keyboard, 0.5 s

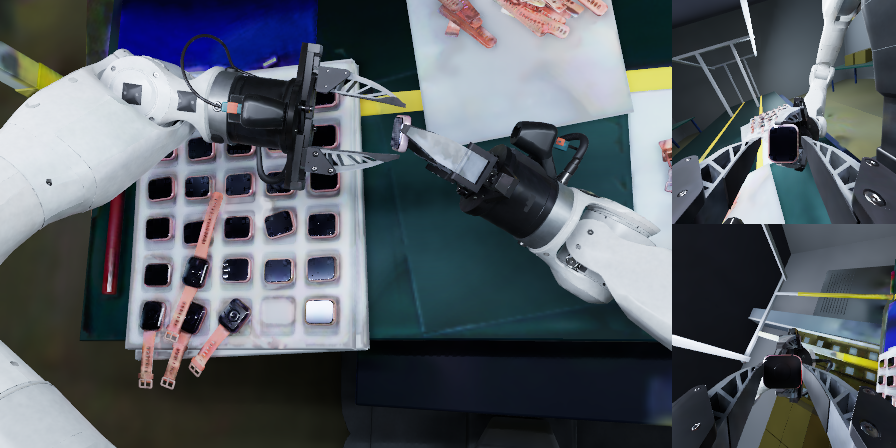R -102 624 214, -74 -51 43, -37 85 37, 43. L -120 615 224, 96 19 -19, -24 30 -92, 48. Camera 893, -27 94 20, 96 27 0

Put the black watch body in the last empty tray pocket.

R> w1 x9 L> d2 f1 s1 x22
